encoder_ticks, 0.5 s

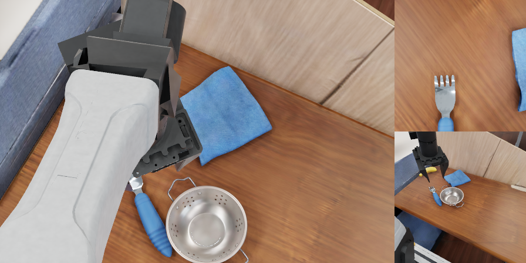R joints 20 92 70 -53 -8 -33, 292 103 100, 20 21 -96, 80 -60 4, 55. Camera 45 -93 779, 41 23 -88, 49 -87 0
2273,3099,2846,1450,1962,1673,55

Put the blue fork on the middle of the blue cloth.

2278,3118,2826,1427,1968,1664,56
